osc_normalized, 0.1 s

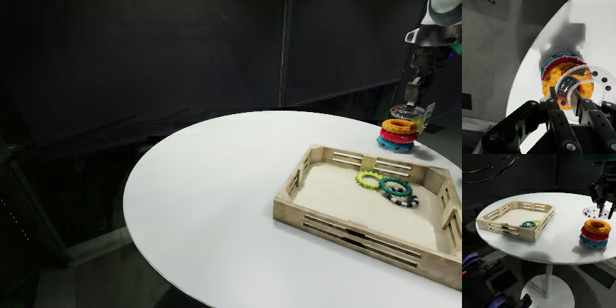R 560 -206 122, 1 -3 -100, -12 99 -3, 23. Camera 281 573 350, 76 -43 -48, -51 -86 -5

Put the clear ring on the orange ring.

[0.006, -0.017, -0.018, 0.000, 0.000, 0.000, 1.00]
